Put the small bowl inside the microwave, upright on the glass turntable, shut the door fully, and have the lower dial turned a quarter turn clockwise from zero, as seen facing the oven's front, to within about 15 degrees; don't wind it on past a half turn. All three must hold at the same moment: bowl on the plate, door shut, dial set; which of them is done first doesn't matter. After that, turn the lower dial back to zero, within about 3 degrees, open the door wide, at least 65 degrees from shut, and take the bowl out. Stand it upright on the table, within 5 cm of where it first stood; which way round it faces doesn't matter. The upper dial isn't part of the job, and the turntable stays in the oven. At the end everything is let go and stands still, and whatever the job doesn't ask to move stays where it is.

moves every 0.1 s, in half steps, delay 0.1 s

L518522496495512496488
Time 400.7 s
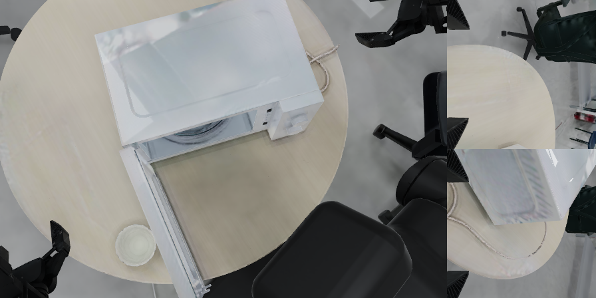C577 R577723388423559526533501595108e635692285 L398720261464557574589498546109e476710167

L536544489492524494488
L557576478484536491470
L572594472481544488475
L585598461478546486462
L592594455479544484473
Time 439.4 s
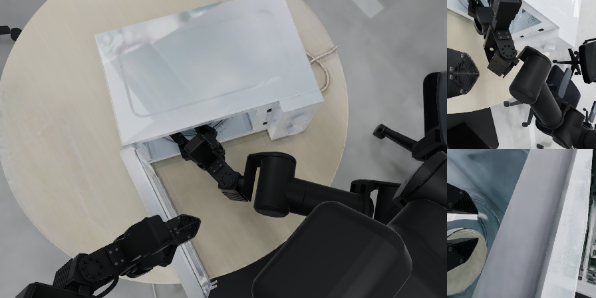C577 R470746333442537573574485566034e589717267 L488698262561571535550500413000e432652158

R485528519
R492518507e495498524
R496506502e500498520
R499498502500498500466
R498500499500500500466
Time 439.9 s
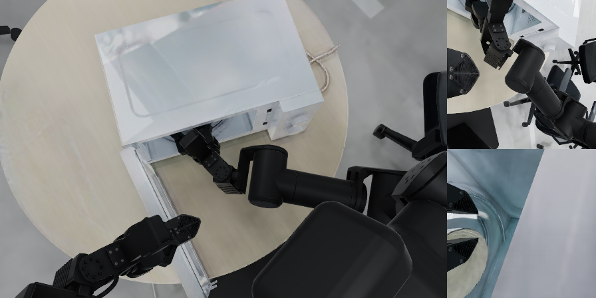C577 R468751336442537573573484566029e587716273 L488698262561571535550500413000e432652158

R498500499500500500476
R498502499500500500493
R501502498500500500493
R501502498500500500493
R501488496
R502476491
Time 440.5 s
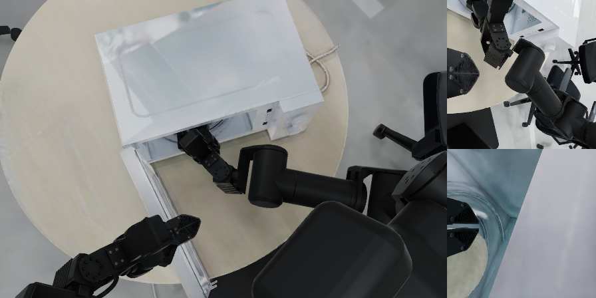C577 R468750336443537573573484566008e587716273 L488698262561571535550500413000e432652158

R502476494
R501488498e505498516
Re504498518
R499494504
R498496503
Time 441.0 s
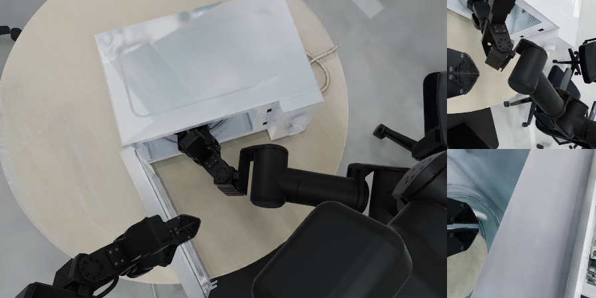C577 R468748335442537573573484566008e589716275 L488698262561571535550500413000e432652158

R500496503
R500496503
R500496503
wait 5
R509498474500492500493
R519498449500482500493
R532502421498474499493
R538500411498470499493
R545500401498462499493e597468524
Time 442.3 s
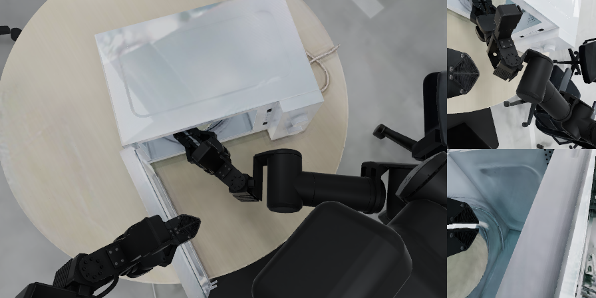C577 R472746325433536565564484575007e599714277 L488698262561571535550500413000e432652158

R550500398500458497493
R557500395500454497493 L496502522496492499514
R560496392498450499493 L490502546493482500508
R564494400501450498493 L486502575488472499515
R564490406501450498493 L481502594485466496510
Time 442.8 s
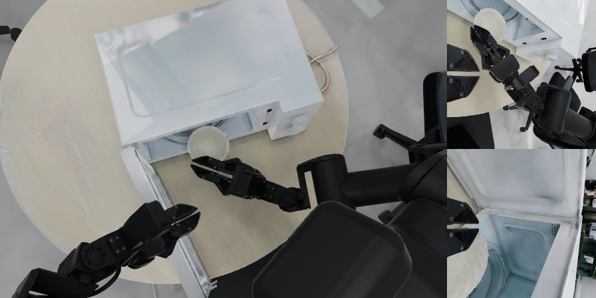C577 R484744299413536533529485594007e622701286 L487699269558572538558496419008e430655166

R557482428500460497493e558430539 L486506597485466496517
R551476446500468497494e546438532 L487514593485468496512
R538452463501478498494 L499526574488478496512
R531440473501484498494 L508538559492484497507
R519438482500490500494 L521558539495492496500
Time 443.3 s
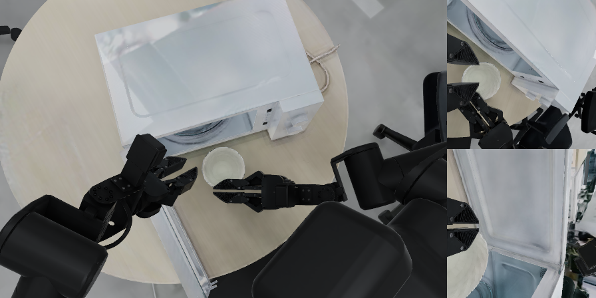C577 R496735283407537505500485599007e635685297 L484702291549575544577487438027e428663192

R513450490500494500494 L529570525
R506472495 L523562515e508516513
R503492500 L520548510e504508511
R503504500 L508526503
L502512501
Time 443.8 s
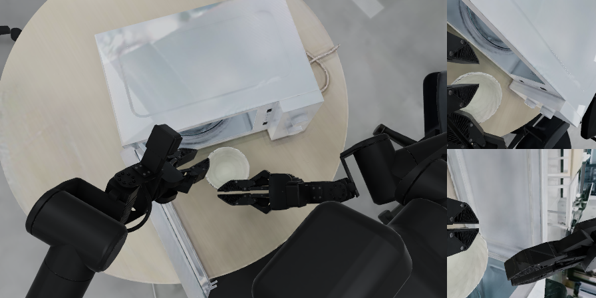C577 R498727281407537502496485599007e637678302 L489715297549575544578485439030e430669198

L500504500
L501504498
L501504498
L500504497
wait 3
L509518504
L519534512
L525548517
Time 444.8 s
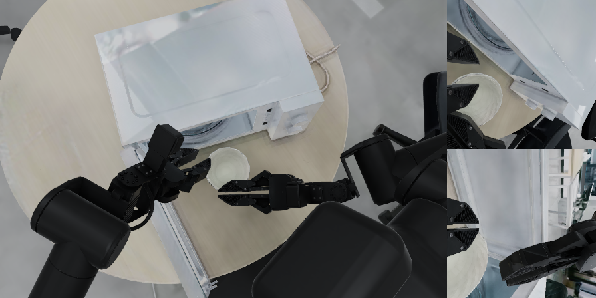C577 R498727281407537502496485599007e637678302 L490718298549575544578484440030e431670198

L524550518
L519544512
L514536508
L505520506
L502506501
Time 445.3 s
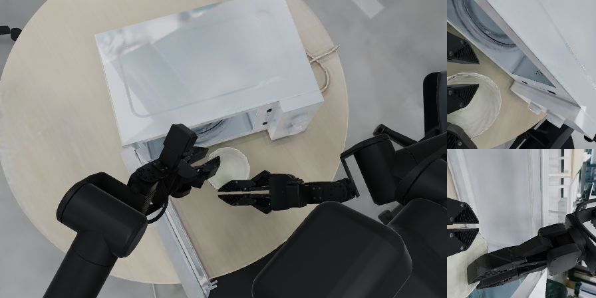C577 R498727281407537502496485599007e637678302 L494728301549575544578484440030e434675201

L499498502500498500471
L500498503500498500471
L500498503500500500480
L495500504500500503492
L495500504500500503492
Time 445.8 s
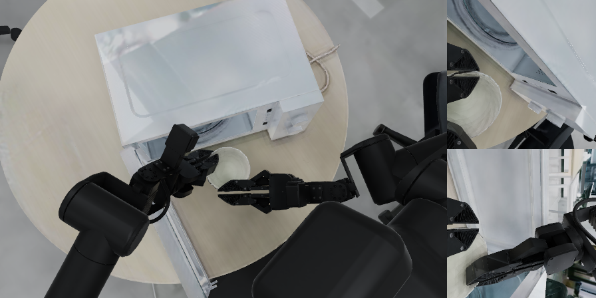C577 R498727281407537502496485599008e637678302 L495729301549575543578483440009e434676201

L496500502502500501492
L496500502
L496500502
L497500500
hold
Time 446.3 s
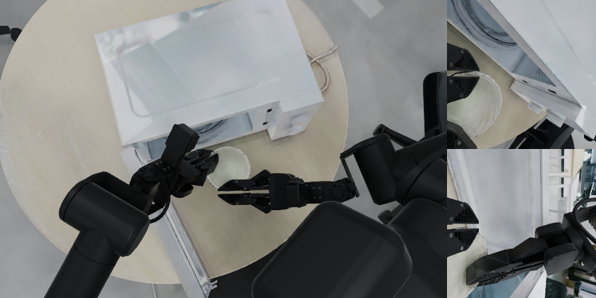C577 R498727282407537502496484599008e637678302 L495729301549575543578484439009e434676201

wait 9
R500500500500500500519
R500500500500500500519
R500500500500500500516 L500500500498500499494
R499500502500500500507 L508498499
L510498497
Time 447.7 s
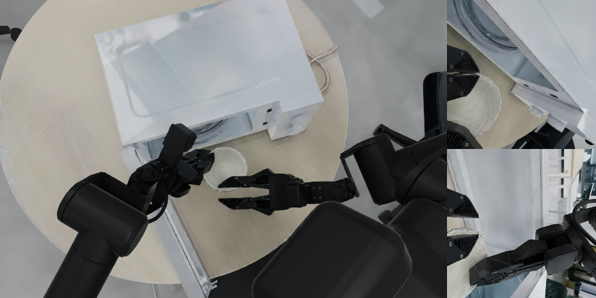C577 R498727281407537502496485599025e637678302 L493729301548576544579485440005e434676201

L507498498
L506500499
L504500498
R514480501
R530460500
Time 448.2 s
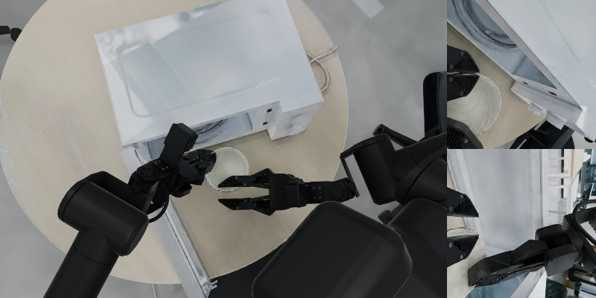C577 R499726281407537502496485599026e637675304 L494729301549576543578484440005e434676202

R555448497
R572450495
R586478493
R593500490
R608524494500496493500
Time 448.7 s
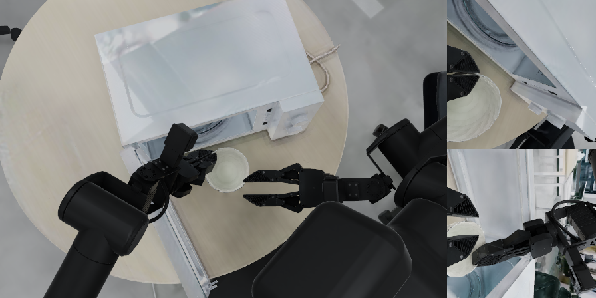C577 R514715282406535503497484599026e634649319 L494729301549576543578484440005e434676202

R615532494499498494500
R594530496
R570524498
R536510499
R513506500
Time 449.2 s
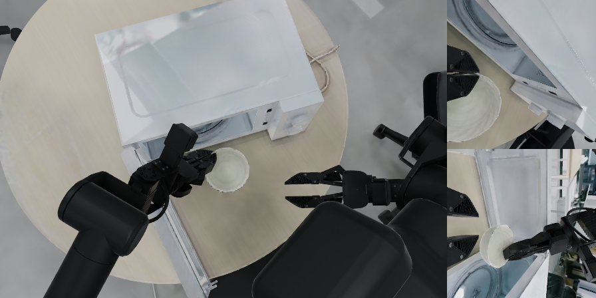C577 R535720282407536502496484599026e627637326 L494729301549576543578484440005e434675201

hold
hold
L490476500
L481454498
L462420501
L453404499
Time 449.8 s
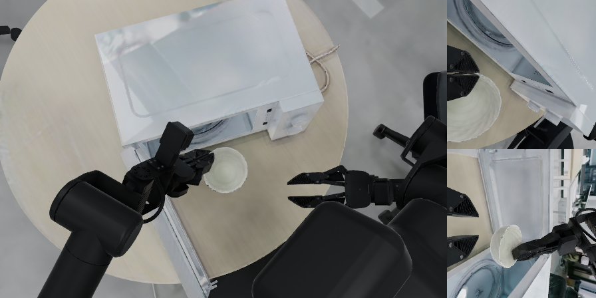C577 R535720282407537502496485599026e626636326 L493723300550576542578482440005e432672201

L442396501
L440398497
L425414486502500504496
L414428477503504502496
L401452468503504502496
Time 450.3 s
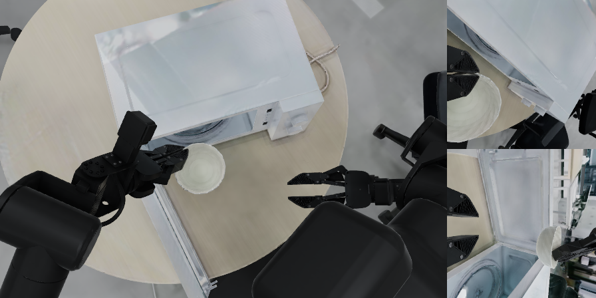C577 R535720282407537502496485599026e626636326 L479700296551575541576483438005e427659197

L397470460500506503496
L395488453500508503496
L394496452500508503496
L396506448499506502496
L398510450499504502496
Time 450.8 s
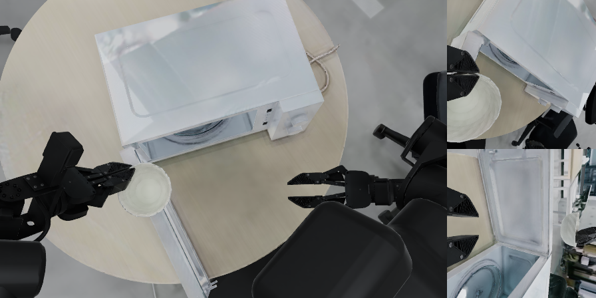C577 R535720282407537502496485599026e626636326 L454694285554575538571484431005e426650180

L407526447499496502496
L416540446500490500496
L440564444498482499496
L454580448498476499496
L482594451498470499496
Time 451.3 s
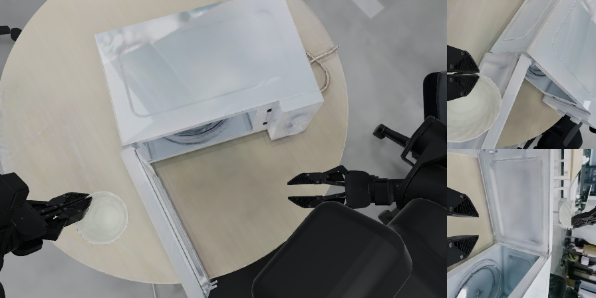C577 R535720282407537502496485599026e626636326 L434704272550576542576485436005e429650166

L495604454497464500496
L509610452498464499496
L512610454498462499496
L512614454497462498496
L516614457497464498496
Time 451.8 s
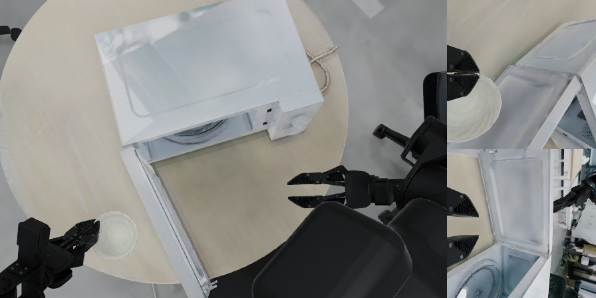C577 R535720282407537502496485599026e626636326 L432729262533575557593486465005e435651151

L514616458497468498496
L513616462497472498496
L508606473497482498496
L508594486497494498496
L502566497
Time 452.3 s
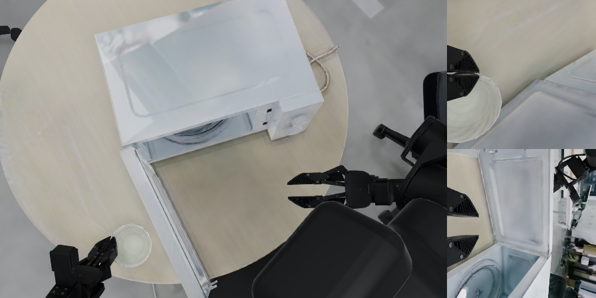C577 R535720282407537502496485599026e626636326 L434755254520575562598484487005e438655148

L501546498e504534508
L497530500e505528504
L501528498
L500518500
L499506502
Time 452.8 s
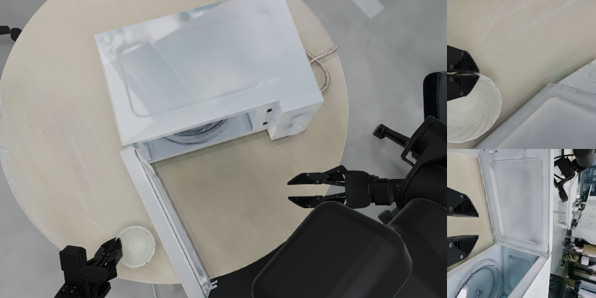C577 R535720282407537502496485599026e626636326 L435765254520576562598484488005e438661150

hold
hold
L499502502500500500522
L499502502500500500522
L502500501500500500518
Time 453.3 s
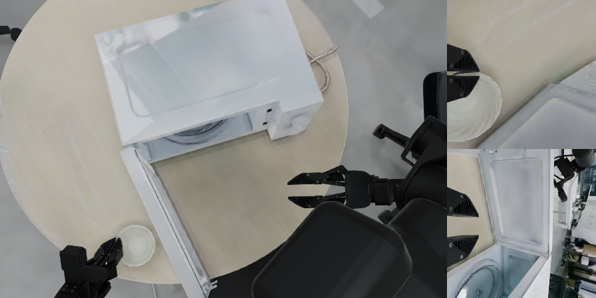C577 R535720282407537502496485599026e626636326 L434766254520576562598484488013e438662151

L500500500500500500507
hold
hold
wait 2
L498480493
L495460486
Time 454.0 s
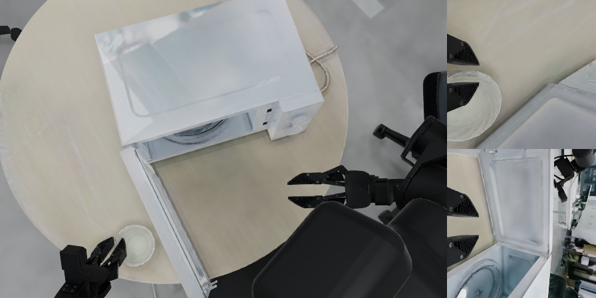C577 R536720282407537502496485599026e626636326 L435765254520576562598484488025e438661150

L487442470
L485434461
L483428457
L485422463
L488438476
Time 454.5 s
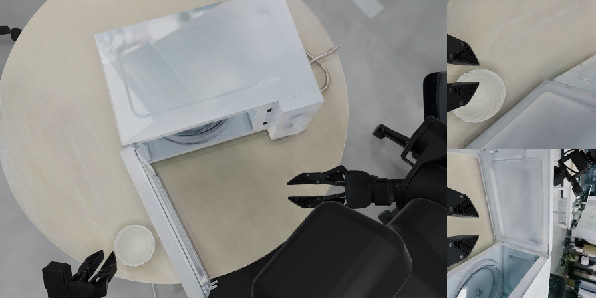C577 R536720282407537502496485599026e626636326 L432750245521576562598483488025e441649143

L494454485
L500476493
L497490498
hold
hold
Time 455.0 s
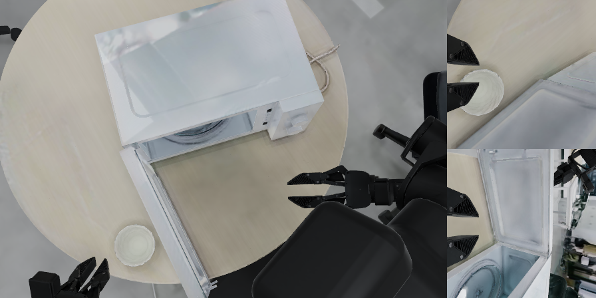C577 R536720282407537502496485599026e626636326 L431743242520576562598484487025e443642139

hold
hold
hold
hold
hold
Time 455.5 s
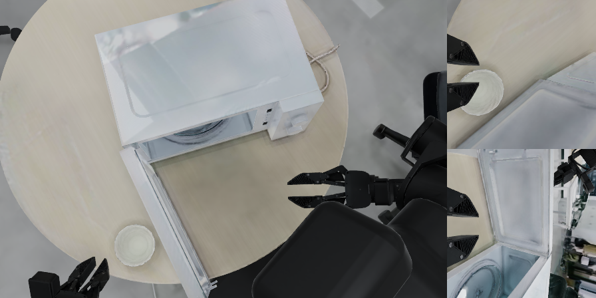C577 R536720282407537502496485599026e626636326 L431743243520576562598484488025e443642139

hold
hold
hold
hold
hold
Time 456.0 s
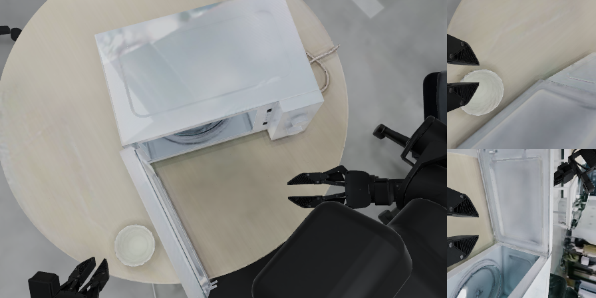C577 R536720282407537502496485599026e626636326 L431743242520576562598484488025e443642139

done
